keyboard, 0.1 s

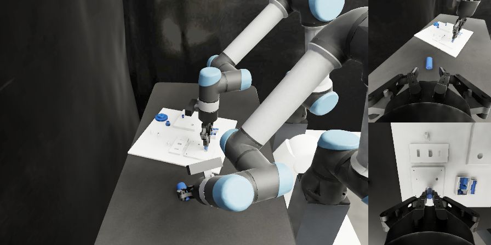R 92 709 955, 1 100 0, 32 -1 95, 14. L 31 655 637, -27 67 69, 93 0 36, 59. Camera 771, 0 55 84, 100 0 0

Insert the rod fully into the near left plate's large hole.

R> x14
